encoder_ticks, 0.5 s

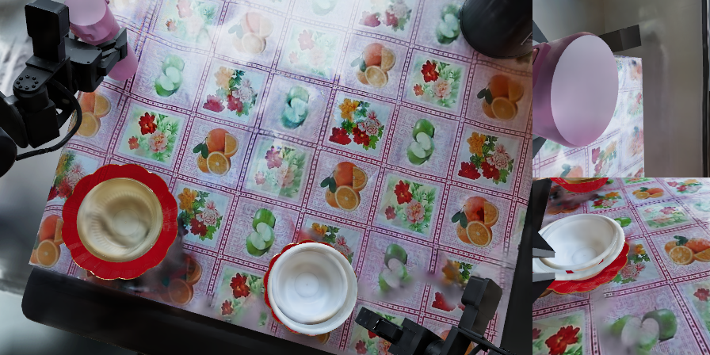R joints 20 -85 35 -134 -121 11 -13, 187 -166 106, 17 64 -75, -20 -72 -66, 14. L joints 80 112 32 -105 96 -24 28, 516 364 157, 84 -3 -54, -3 -100 0, 63. Camera 206 6 991, 17 5 -98, 26 -96 0
2270,1077,2441,527,668,2178,1895,14,2960,3327,2407,856,3142,1772,2371,63

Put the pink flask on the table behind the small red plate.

2270,1077,2441,527,668,2178,1895,15,2987,3401,2406,693,3042,1742,2541,23
